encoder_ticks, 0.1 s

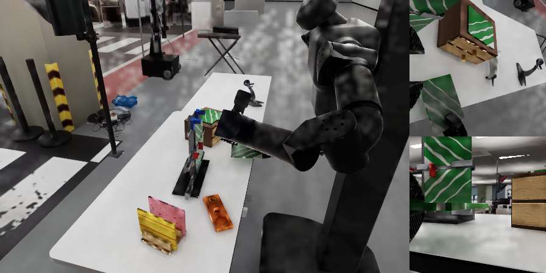R joints 32 -19 32 -80 -103 -16 54, 217 -137 54, 96 28 -2, -1 -1 -100, 7. L joints -14 74 -37 -126 27 2 -40, 324 89 281, 8 -85 -52, -96 7 -27, 31. Camera 221 1039 797, 19 -85 -50, -98 -21 0
2414,1827,2415,1139,881,1864,2663,7,1891,2888,1626,612,2352,2073,1589,31

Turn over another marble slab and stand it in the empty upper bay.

2442,1795,2413,1005,920,1830,2576,0,1840,2846,1622,630,2331,2095,1506,32
